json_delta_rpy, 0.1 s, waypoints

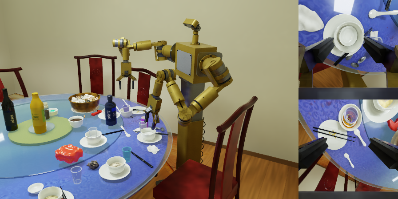R 407 -256 211, 0 0 -100, 97 -25 0, 89. L 392 247 116, 9 -27 -96, 27 -92 29, 68. Camera 931 1744 877, -32 -88 -34, -94 34 0

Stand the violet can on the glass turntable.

{"right": {"position": {"x": 0.6, "y": -0.8, "z": 0.1}, "rotation": {"roll": 0.2, "pitch": 0.2, "yaw": 0.0}, "grip": 1.00}, "left": {"position": {"x": -2.8, "y": -19.9, "z": -1.1}, "rotation": {"roll": -0.8, "pitch": -2.4, "yaw": -13.3}, "grip": 0.77}}
